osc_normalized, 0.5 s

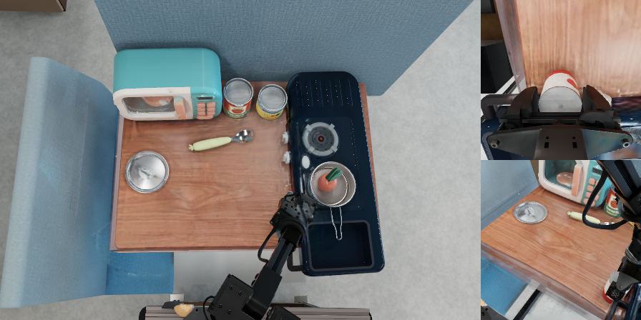R 252 -146 50, -1 0 -100, 100 1 -1, 51. Camera 147 3 911, 26 -6 -96, 2 -100 6

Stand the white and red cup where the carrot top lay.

[-0.001, -0.001, -0.005, -0.004, 0.002, -0.008, 1.00]
